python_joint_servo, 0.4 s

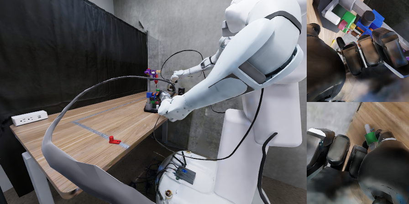R joints -18 -58 -54 -69 -67 -10 44, 602 -613 50, -20 -67 -71, -96 28 1, 19, tips -20 -147 242, -20 -177 243, -5 -143 145, 21 -137 143, 37 -147 131. L joints 78 62 27 -108 88 4 46, 372 109 67, 62 -41 -67, 41 -55 72, 38, tips -45 143 232, -44 191 230, -20 155 132, 0 156 130, 15 166 116. Camera 20 779 294, 52 -82 -26, -84 -54 0
right.servo_j([-0.317, -1.014, -0.934, -1.211, -1.176, -0.177, 0.761])
right.gripper.move(0.019)
right.move_thumb(-0.020, -0.147, 0.242)
right.move_index(-0.020, -0.177, 0.243)
right.move_middle(-0.005, -0.143, 0.145)
right.move_ring(0.021, -0.137, 0.143)
right.move_little(0.037, -0.147, 0.131)
left.servo_j([1.367, 1.080, 0.463, -1.877, 1.533, 0.063, 0.810])
left.gripper.move(0.038)
left.move_thumb(-0.045, 0.143, 0.232)
left.move_index(-0.044, 0.191, 0.230)
left.move_middle(-0.020, 0.155, 0.132)
left.move_ring(0.000, 0.156, 0.130)
left.move_little(0.015, 0.166, 0.116)

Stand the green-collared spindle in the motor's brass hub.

right.servo_j([-0.354, -1.051, -0.866, -1.354, -1.046, -0.167, 0.798])
right.gripper.move(0.000)
right.move_middle(-0.005, -0.142, 0.145)
right.move_ring(0.021, -0.138, 0.143)
left.servo_j([1.486, 1.051, 0.419, -1.894, 1.498, 0.203, 0.777])
left.gripper.move(0.040)
